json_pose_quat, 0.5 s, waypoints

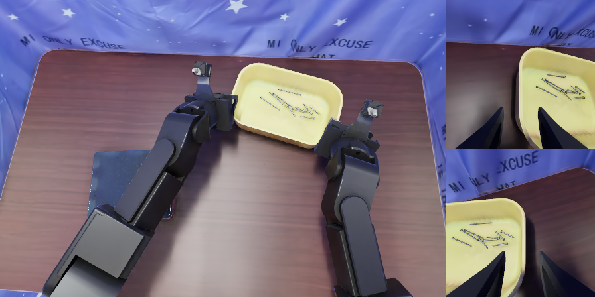R 504 -233 95, 79 -10 -61, -23 -96 -14, 39. L 560 13 85, 70 -40 -60, -24 -91 33, 39. Camera 232 -24 723, 31 6 -95, 7 -100 -4
{"right": {"position": [0.504, -0.233, 0.095], "rotation": [0.011, -0.885, 0.137, -0.444], "gripper": 0.039}, "left": {"position": [0.560, 0.013, 0.085], "rotation": [0.204, 0.893, -0.042, 0.399], "gripper": 0.039}}

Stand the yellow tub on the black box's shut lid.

{"right": {"gripper": 0.040}, "left": {"position": [0.567, 0.017, 0.086], "rotation": [0.203, 0.894, -0.038, 0.399]}}
